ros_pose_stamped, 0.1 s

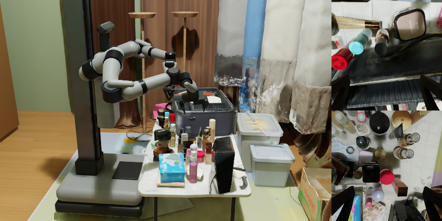R 464 -177 256, 7 35 -93, 98 16 13, 89. L 309 188 210, 0 1 -100, -3 100 1, 90. Camera 494 -1752 829, -10 93 -34, 99 11 0
right_pose: {position: {x: 0.4644, y: -0.1770, z: 0.2560}, orientation: {x: -0.630, y: -0.755, z: -0.159, w: 0.086}}
right_gripper: {position: 0.0891}
left_pose: {position: {x: 0.3094, y: 0.1879, z: 0.2099}, orientation: {x: -0.017, y: 1.000, z: 0.006, w: 0.003}}
left_gripper: {position: 0.0895}

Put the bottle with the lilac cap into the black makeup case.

right_pose: {position: {x: 0.4627, y: -0.1512, z: 0.2451}, orientation: {x: -0.652, y: -0.743, z: -0.127, w: 0.083}}
